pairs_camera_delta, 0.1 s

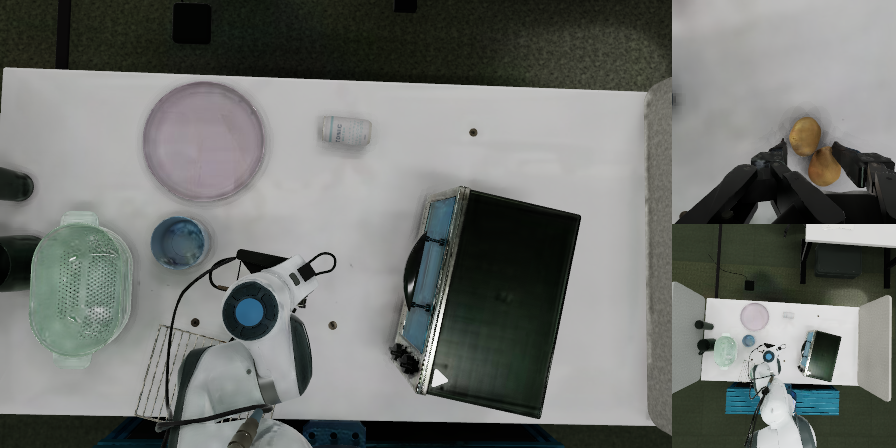R -126 139 898, -3 6 100, 98 18 2, 51. Camera 935, 3 -4 -100

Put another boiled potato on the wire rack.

position x=-2 y=-9 z=+14 rotation rx=+0.8 ry=+0.1 rz=+0.1 grip=+1
